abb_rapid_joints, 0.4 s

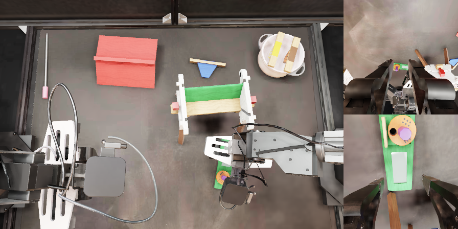R joints -6 8 33 -2 48 -84, 40 -142 35, 0 2 -100, 20 98 2, 57. L joints -3 -15 18 4 72 -3, -2 140 243, 0 -30 -95, 100 0 0, 21. Camera 4 -1 705, 20 1 -98, -1 -100 -1
T_ROB_R: MoveAbsJ [-5.8,7.9,32.7,-1.5,47.9,-83.8], vmax, fine, tool0;
T_ROB_R: g_MoveTo 57.1;
T_ROB_L: MoveAbsJ [-3.4,-15.3,17.5,3.8,72.0,-2.6], vmax, fine, tool0;
T_ROB_L: g_MoveTo 21.4;

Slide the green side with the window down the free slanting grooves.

T_ROB_R: MoveAbsJ [-5.9,9.4,34.1,-1.7,45.5,-83.7], vmax, fine, tool0;
T_ROB_R: g_MoveTo 57.9;
T_ROB_L: g_MoveTo 22.4;
